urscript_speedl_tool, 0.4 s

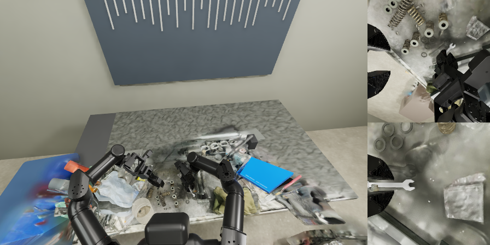R 25 1195 512, 14 99 -8, 83 -8 55, 17. L -162 1002 455, 64 73 -25, 68 -68 -27, 32. Camera 1214, -1 71 70, 100 2 0

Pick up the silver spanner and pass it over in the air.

speedl(in_tool([0.002, 0.000, 0.005, 0.01, 0.01, 0.01]), a=5) # right
rq_move(255) # right
speedl(in_tool([0.000, 0.000, 0.000, 0.00, 0.00, 0.00]), a=5) # left
rq_move(174) # left
